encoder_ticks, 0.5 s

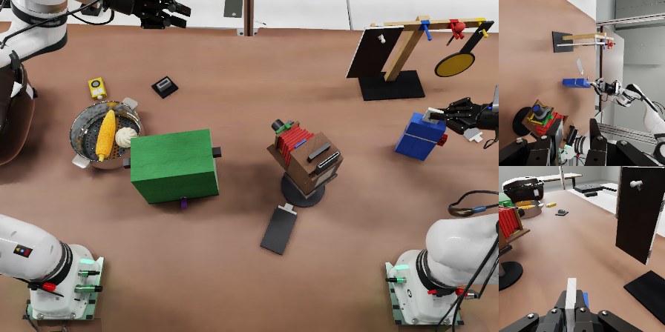R joints -12 0 -25 -143 63 104 -141, 441 -571 222, 35 82 -45, 91 -40 -3, 11. L joints -17 -5 1 -114 -70 111 12, 517 158 502, 0 -91 -42, 1 -42 91, 33. Camera -151 -7 1105, 42 0 -91, 2 -100 1
1913,2051,1763,420,2767,3231,439,11,1850,1987,2057,754,1247,3314,2182,33

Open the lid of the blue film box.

1978,1870,1936,348,2570,3527,755,0,1850,1987,2057,754,1247,3314,2182,34
